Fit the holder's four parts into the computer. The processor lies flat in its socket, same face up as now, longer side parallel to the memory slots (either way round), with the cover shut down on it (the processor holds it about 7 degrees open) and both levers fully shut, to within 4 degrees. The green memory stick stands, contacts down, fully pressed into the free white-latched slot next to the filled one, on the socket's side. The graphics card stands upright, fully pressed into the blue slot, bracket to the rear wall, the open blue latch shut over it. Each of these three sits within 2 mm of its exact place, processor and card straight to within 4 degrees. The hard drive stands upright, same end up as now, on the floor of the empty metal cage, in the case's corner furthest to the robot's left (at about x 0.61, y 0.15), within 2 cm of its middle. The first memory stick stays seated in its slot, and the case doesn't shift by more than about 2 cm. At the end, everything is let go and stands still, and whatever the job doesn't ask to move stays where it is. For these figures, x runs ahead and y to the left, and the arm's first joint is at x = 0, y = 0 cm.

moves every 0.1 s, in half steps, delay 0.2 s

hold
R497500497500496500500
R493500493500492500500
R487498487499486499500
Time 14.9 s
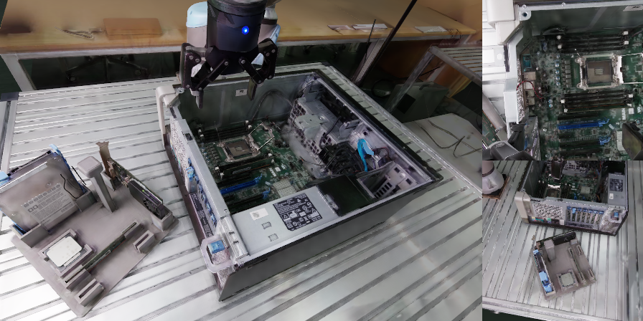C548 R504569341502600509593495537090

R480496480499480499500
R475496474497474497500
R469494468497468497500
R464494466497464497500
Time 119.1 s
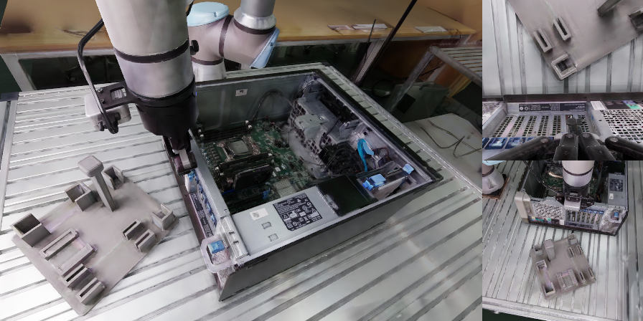C548 R489588315511599505458500591000

R501516501
R501514501
R501514501
R501512501
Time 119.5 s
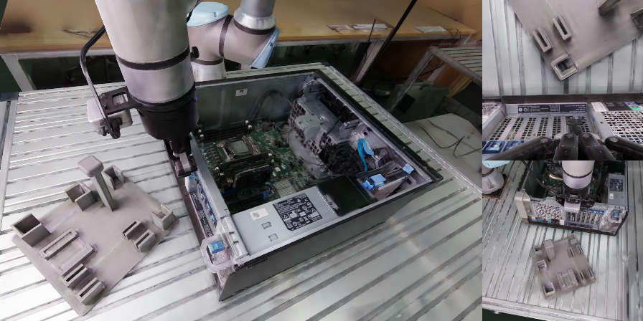C548 R489589315511599505458500591000

R501512501
R501512501
R501512501
R501510501
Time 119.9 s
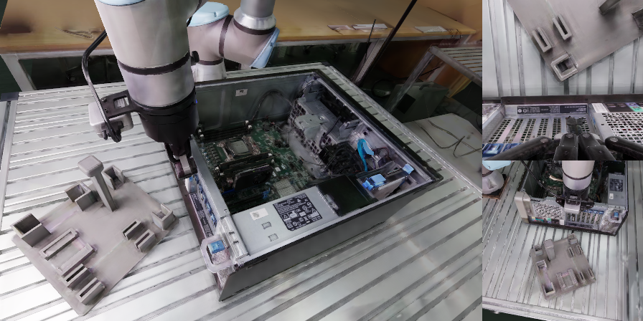C548 R489591315511599505458500591000

R503510503
R504508504
R507506504
R507506504
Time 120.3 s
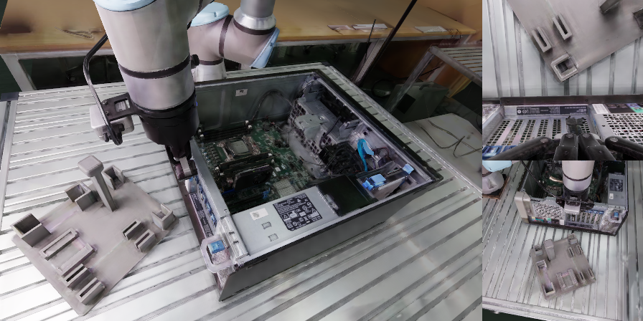C548 R490592316511599505458500591000

R508506506
R507504504
R506504503
R503502503
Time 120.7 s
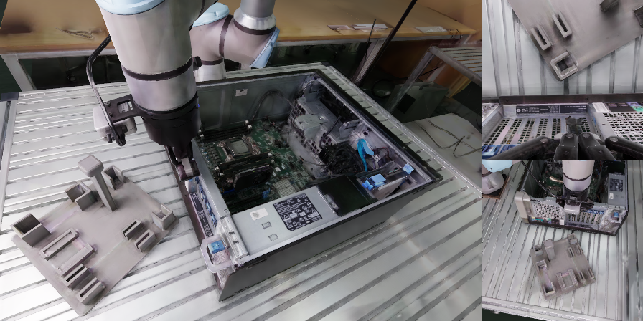C548 R490592316511599505458500591000

R503502503
R503502503
R503502503
R503502503
R503502503
R503500503
R503500503
R503500503
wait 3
R496500499500500500540
R487498496500500500540
R483488494500500500540
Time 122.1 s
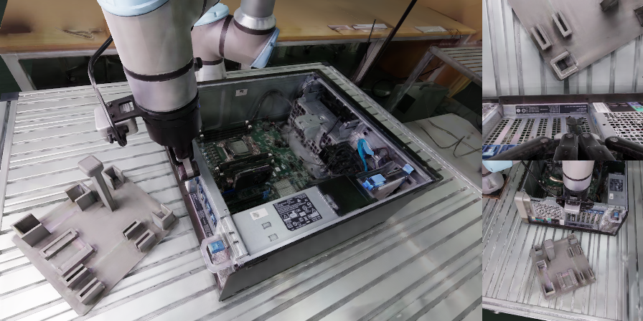C548 R490592316511599505458500591000

R480478491500500500540
R482466490500500500540
R485458493500500500540
R490464496500500500540
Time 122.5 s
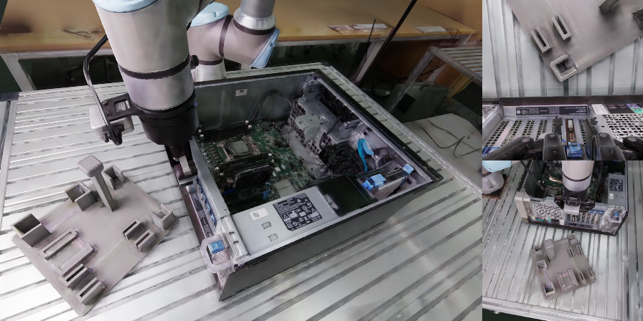C548 R489591315511599505458500591040

R492460497500500500540
R494458497500500500540
R494464497500500500530
R494462497500500500516
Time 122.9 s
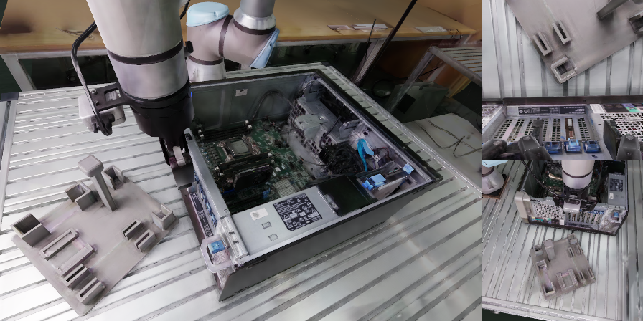C548 R488586315511599505457500591074

R494460497500500500510
R494466497500500500505
R494462497
R494458497
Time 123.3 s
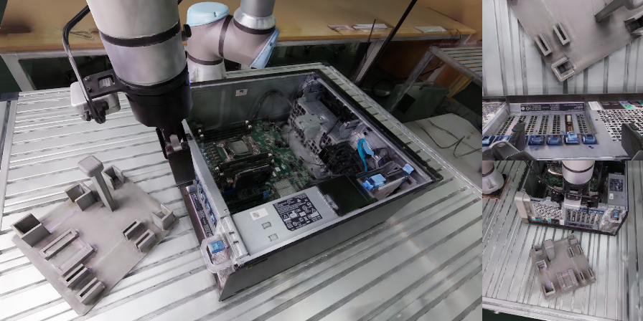C548 R487582315511599506457499590090

R494464497
R496474499
R496484499
R499490499
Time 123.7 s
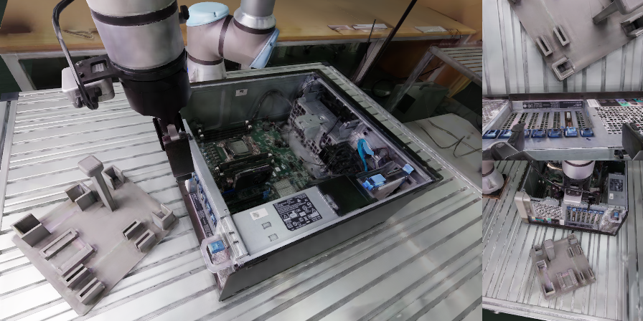C548 R487578314511599506457499590090

R499494499
R499496499
hold
hold
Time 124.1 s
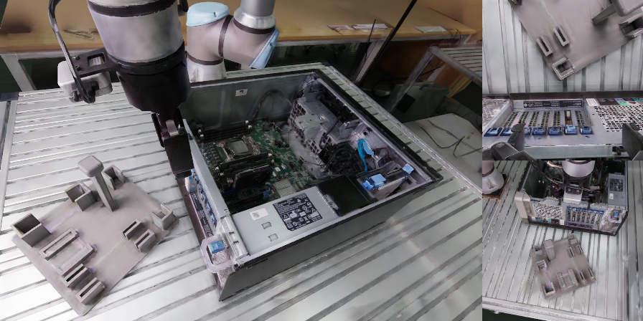C548 R487577314511599506457499590090

hold
hold
hold
hold
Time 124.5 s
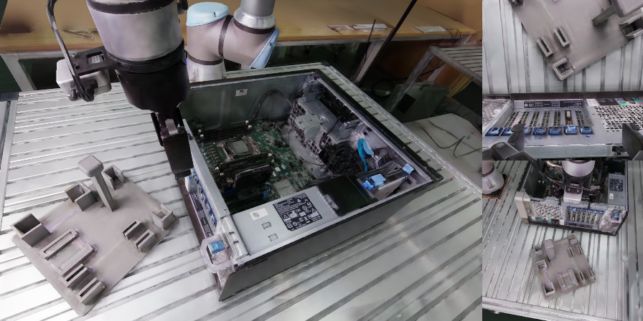C548 R487577314511599506457500591090

hold
hold
hold
hold
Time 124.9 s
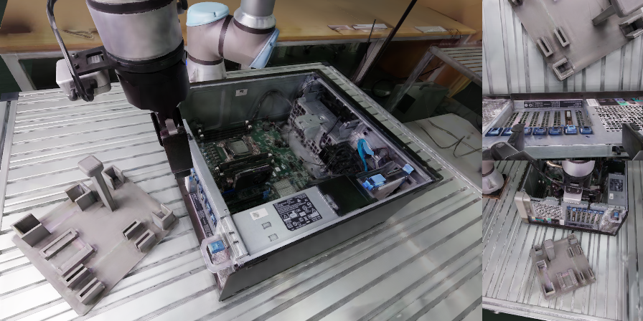C548 R487577314511599506457500591090

hold
hold
hold
hold
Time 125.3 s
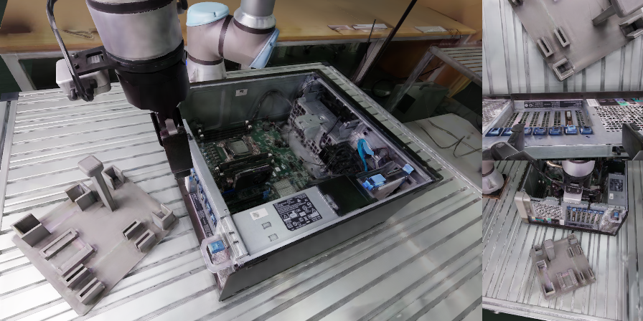C548 R487577314511599505457500591090

done
